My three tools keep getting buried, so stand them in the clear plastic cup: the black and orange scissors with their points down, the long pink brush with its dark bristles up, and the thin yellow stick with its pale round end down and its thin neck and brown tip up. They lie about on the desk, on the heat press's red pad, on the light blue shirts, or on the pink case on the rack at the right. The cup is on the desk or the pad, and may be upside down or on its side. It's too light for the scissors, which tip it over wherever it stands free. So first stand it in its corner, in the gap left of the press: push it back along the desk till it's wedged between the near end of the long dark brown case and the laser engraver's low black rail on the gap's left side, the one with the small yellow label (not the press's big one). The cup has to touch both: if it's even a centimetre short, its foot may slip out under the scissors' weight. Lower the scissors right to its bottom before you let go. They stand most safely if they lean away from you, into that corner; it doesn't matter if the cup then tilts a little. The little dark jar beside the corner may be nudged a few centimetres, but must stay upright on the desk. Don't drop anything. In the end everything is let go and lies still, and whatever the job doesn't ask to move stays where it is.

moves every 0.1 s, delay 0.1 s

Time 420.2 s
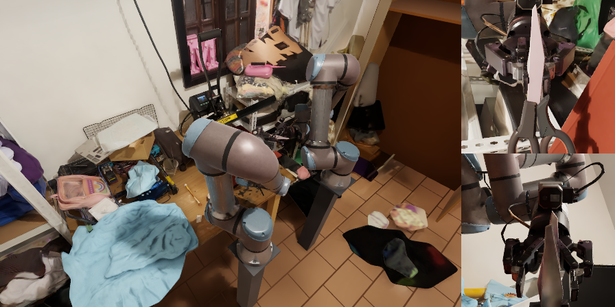C544 R556713504429467438504410543016 L539707491522549585492587452064

R501499501 L514497503502502496500
L507498502
L504499501
L502499501
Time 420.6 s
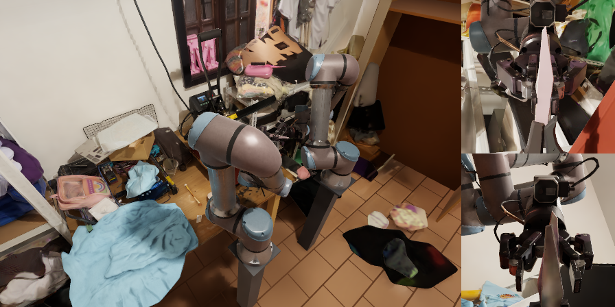C544 R556713504429465439505411545016 L543706492525546585495589454064

hold
hold
hold
hold
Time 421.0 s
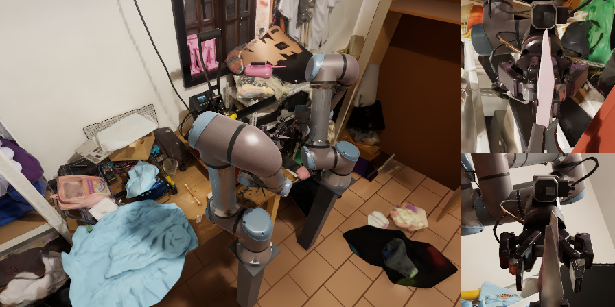C544 R556713504429465439505411546016 L544706493526545585495589454064

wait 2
L501503505
L503506509
L508513522500500499500
L512520534
L514523540
L515525543499500499500
